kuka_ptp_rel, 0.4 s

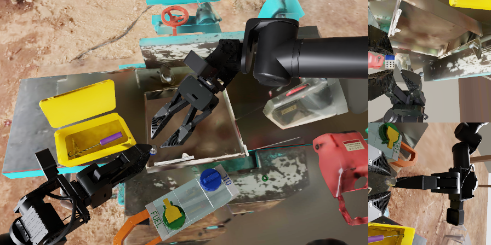R joints 89 -129 -71 -89 -62 -8 56, 439 -46 172, -19 85 -50, 97 23 1, 29. L joints -18 23 -10 -93 138 64 42, 429 -12 161, 22 -94 -26, 6 -25 97, 26. Camera 173 34 757, 42 -23 -88, -48 -88 0

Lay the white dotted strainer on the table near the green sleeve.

R: PTP_REL {A1 1.03, A2 -1.20, A3 0.18, A4 -0.64, A5 0.16, A6 0.16, A7 -2.36}
R: GRIP(29.9)
L: GRIP(0.0)
